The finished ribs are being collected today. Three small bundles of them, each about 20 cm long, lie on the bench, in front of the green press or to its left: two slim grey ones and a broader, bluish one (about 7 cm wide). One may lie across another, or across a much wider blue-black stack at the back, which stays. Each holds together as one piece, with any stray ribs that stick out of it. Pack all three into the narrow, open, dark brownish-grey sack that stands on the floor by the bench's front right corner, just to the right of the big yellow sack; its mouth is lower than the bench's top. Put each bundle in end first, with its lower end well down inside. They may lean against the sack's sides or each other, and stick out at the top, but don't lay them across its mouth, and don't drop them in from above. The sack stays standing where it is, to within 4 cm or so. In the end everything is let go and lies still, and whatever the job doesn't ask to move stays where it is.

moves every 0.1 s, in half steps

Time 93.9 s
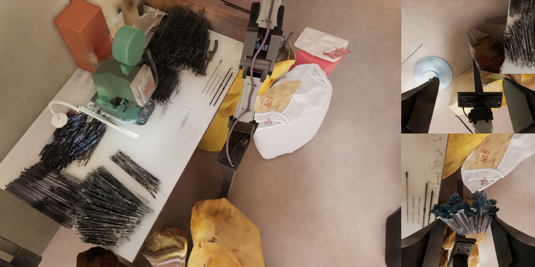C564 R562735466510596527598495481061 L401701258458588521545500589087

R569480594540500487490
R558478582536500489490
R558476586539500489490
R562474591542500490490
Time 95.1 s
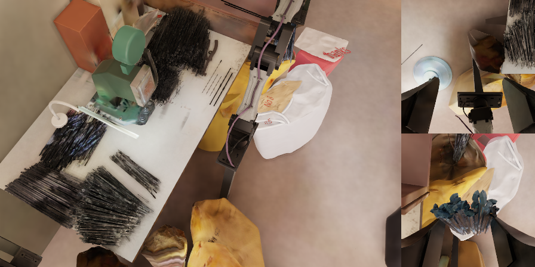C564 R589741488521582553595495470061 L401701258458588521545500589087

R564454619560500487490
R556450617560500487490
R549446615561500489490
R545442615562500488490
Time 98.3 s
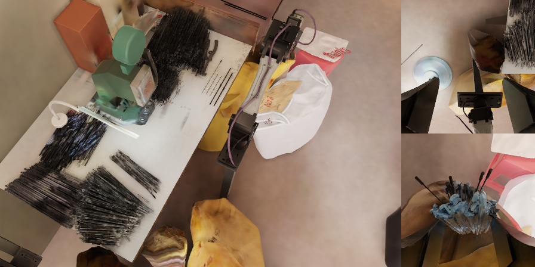C564 R598803517523561575592511462061 L401701258458588521545500589087

R498518528515500497490
R498512526514500495490
R502510520512500496490
R503512518512500496490
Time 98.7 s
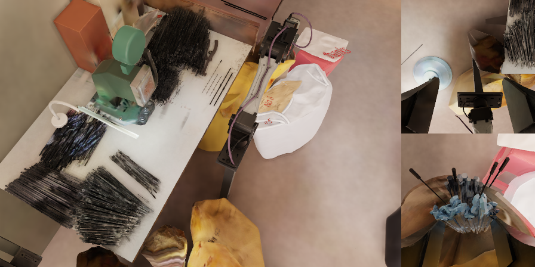C564 R597808517522562575592512463061 L401701258458588521545500589087

R503512515509500496490
R504512512509500496490
R504510512509500496490
R504510509508502497490
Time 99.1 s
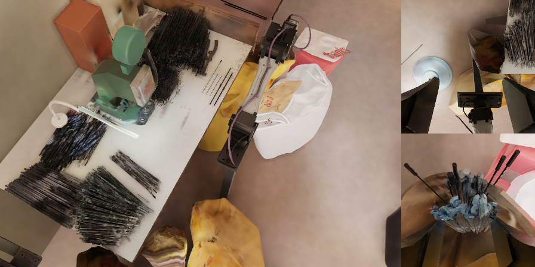C564 R596811518521563575592513464061 L401701258458588521545500589087

R506512508508502497490
R505514507507502495490
R505512507507502495490
R506508505507502495490
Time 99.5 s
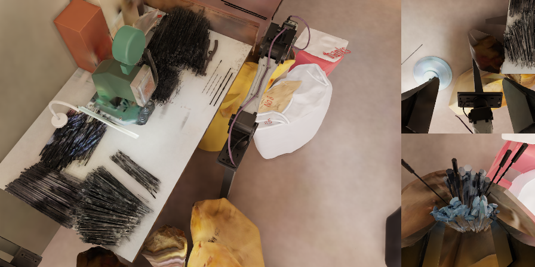C564 R595813518520564574592513464061 L401701258458588521545500589087

R507504507507502495490
R507504507508502494490
R507502507508502494490
R507502507508502494490
R507502507508502494490
R507502507508502494490
R507502507508502494490
R507500507508502494490
R507500507507502495490
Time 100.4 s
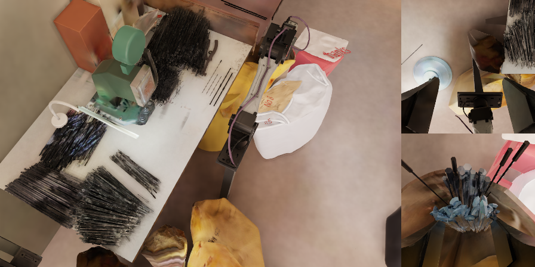C564 R595813518521563575592513464061 L401701258458588521545500589087

R507500507507502495490
R507498507507502495490
R507498507507502495490
R507498507507502495490
R507498507507502495490
R507498507507502495490
R506496505507502495490
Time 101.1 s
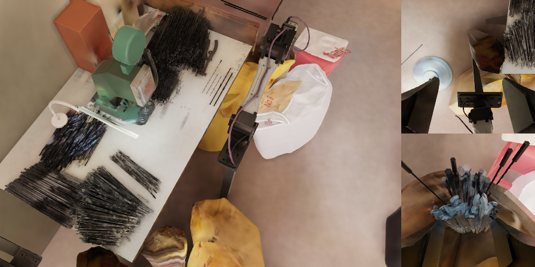C564 R595814518521562575592513464061 L401701258458588521545500589087

R505496504
R506498501
R504496499
R504496499
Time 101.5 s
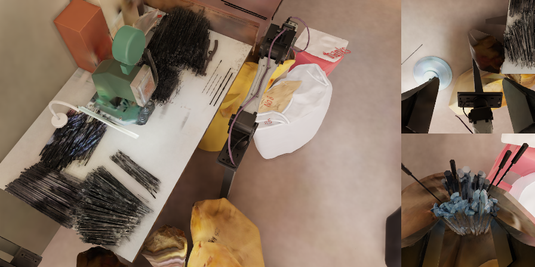C564 R596814519521561576592513463061 L401701258458588521545500589087

R504496499
R504496499
R504496499
R504496499
R504496499500500497518
R504496499500500497518
R503498498500500497516
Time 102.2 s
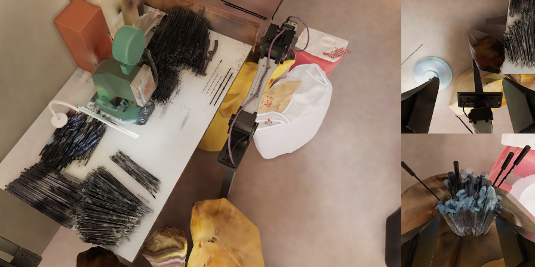C564 R596813519522560577592513464077 L401701258458588521545500589087

R504500495
R504500495
R505500494
R507500495
R505486487
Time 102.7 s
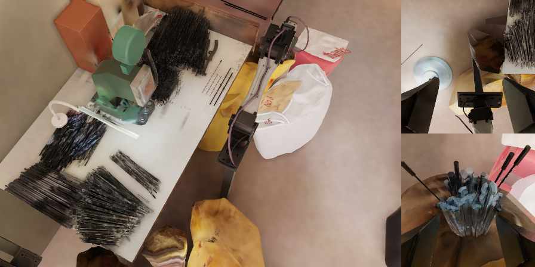C564 R595813519522560577592513464077 L401701258458588521545500589087

R502472479
R502438469
R503400463
R506358459
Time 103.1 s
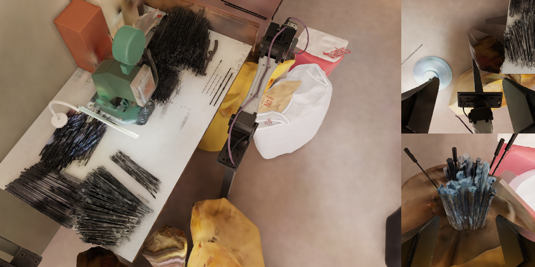C564 R596809514524560576592510463077 L401701258458588521545500589087

R506336459
R495326455499496506500
R484332446497494507500
R471354425494494509500
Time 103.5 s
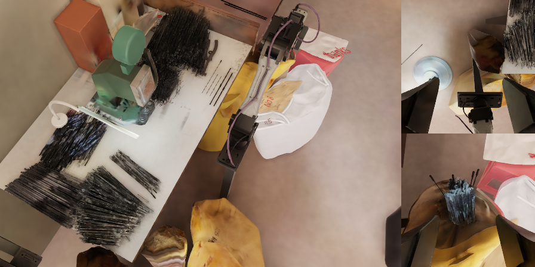C564 R599783509528556578591509460077 L401701258458588521545500589087

R463376406491492511500
R449418411489478505500
R440446425490462497500
R428470433489450491500
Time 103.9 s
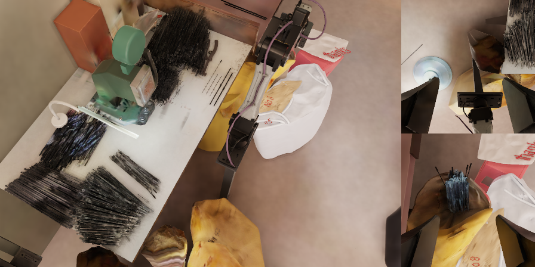C564 R597770498527556578594504465077 L401701258458588521545500589087

R419478435489442488500
R421470441491440484500
R424460444496438481500
R421458443496438481500
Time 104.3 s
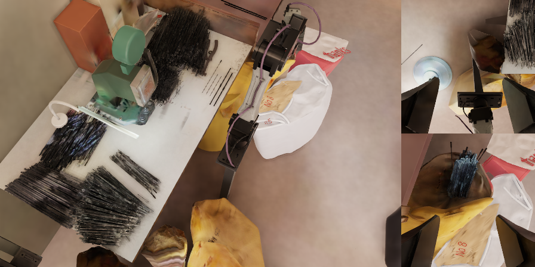C564 R590769489515558580599491487077 L401701258458588521545500589087

R415464435496440483500
R410468429494440485500
R404474423494442485500
R400476421494442485500
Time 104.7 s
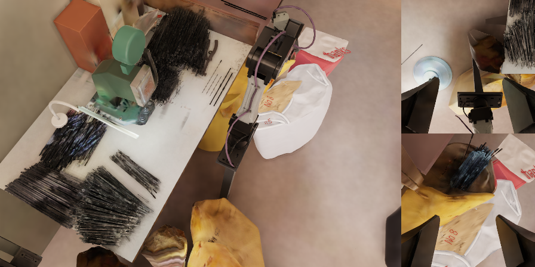C564 R582765480505558581597478510077 L401701258458588521545500589087

R396478422492442486500
R414484444493454493500
R409486444493454493500
R400492438491452494500
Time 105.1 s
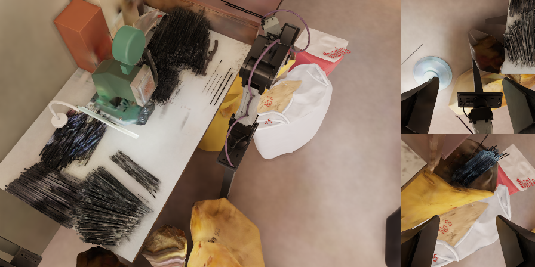C564 R575762473498559581590466527077 L401701258458588521545500589087

R407496441490458500500
R410490446493460500500
R415492450493462500500
R412498445491462501500
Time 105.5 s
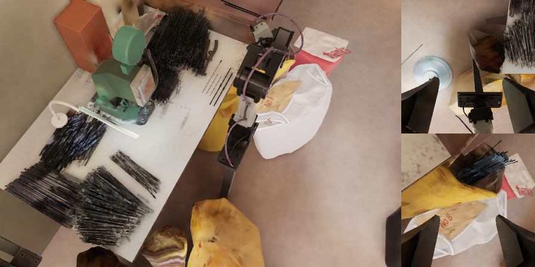C564 R568761467493561579583460539077 L401701258458588521545500589087

R418498450492466506500
R416488454497468507500
R409478454503470508500
R416482461501474509500
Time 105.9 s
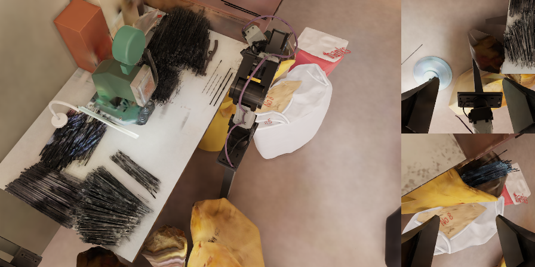C564 R562758464488559580577454545077 L401701258458588521545500589087

R434488469498480511500
R450502474493484515500
R454510474492486516500
R455508475492486516500
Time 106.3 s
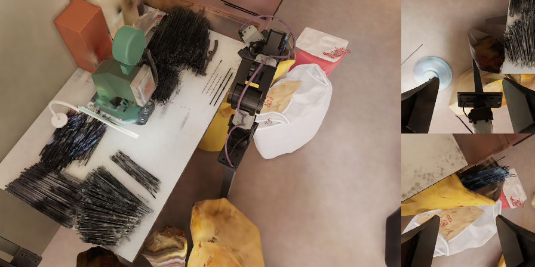C564 R560756464487558580575453546077 L401701258458588521545500589087

R455508475492486516500
R455508475492486516500
R455508475492486516500
R455508475492486516500
R459506477493488515500
R466506480494490512500
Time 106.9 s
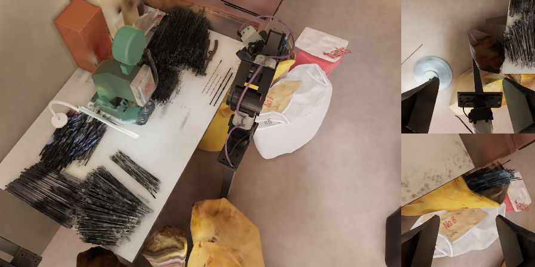C564 R557756462482558579575456549077 L401701258458588521545500589087

R477510485494494509500
R484510487493496507500
R486510488495496506500
R487508489495496506500
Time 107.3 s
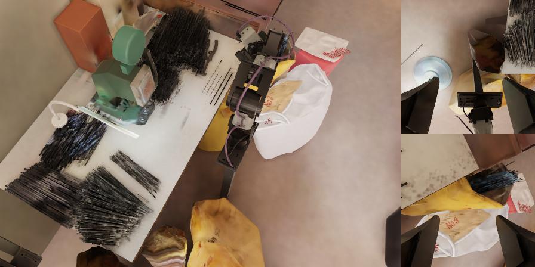C564 R556756462481559579575457550077 L401701258458588521545500589087

R489506491496498505500
R490506490496498505500
R490506490495498503500
R491506491495498503500
R491506491496498505500
R491506491
R491506491
R491506491
R491506491
R491506491
R493504493
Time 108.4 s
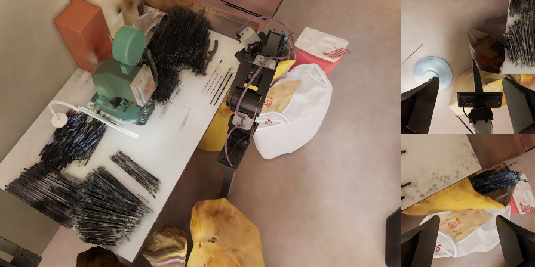C564 R555757461479559578575459552077 L401701258458588521545500589087

R480504482497490495500
R468504471496480488500
R450506454493468480500
R444508444492462474500
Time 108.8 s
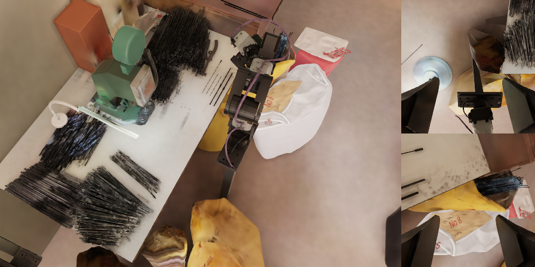C564 R550756457475561575567455559077 L401701258458588521545500589087

R438514433489458471500
R438520426488456469500
R444520427490458468500
R449518431491460467500
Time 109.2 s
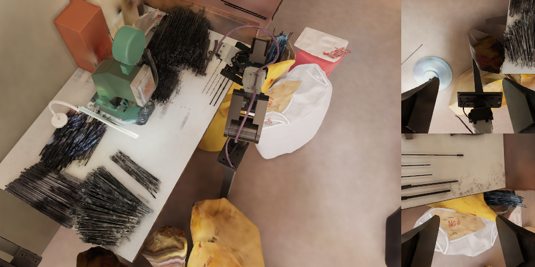C564 R538756448465565568544447573077 L401701258458588521545500589087

R451514434493462466500
R453512437495462465500
R457512440496464466500
R461514442497466465500
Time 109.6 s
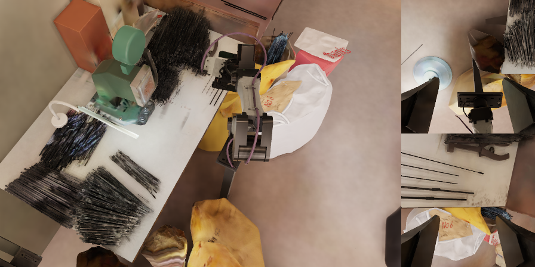C564 R527754439459568561518440578077 L401701258458588521545500589087

R464514442497466465500
R466512445499468464500
R469510449502468464500
R471510452503468466500
